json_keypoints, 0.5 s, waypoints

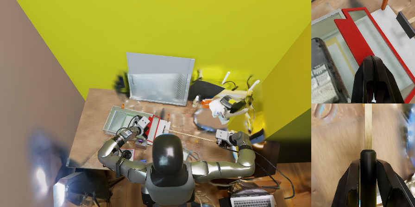R 189 -315 95, 13 39 -91, 94 -34 -1, 18. L 305 102 81, 45 -51 -73, -73 -68 2, 0. Camera -143 41 1156, 50 1 -87, -3 -100 -2
{"right": {"points": [172.9, -362.2, 204.0, 171.2, -308.6, 95.0, 206.9, -321.7, 94.7]}, "left": {"points": [250.2, 163.6, 168.9, 297.3, 95.3, 81.6, 312.0, 108.9, 81.2]}}

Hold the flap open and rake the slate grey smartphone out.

{"right": {"points": [180.2, -351.3, 200.7, 185.9, -300.9, 91.5, 204.9, -307.3, 91.3]}, "left": {"points": [254.0, 167.4, 170.9, 303.4, 99.9, 84.2, 317.9, 113.6, 84.1]}}
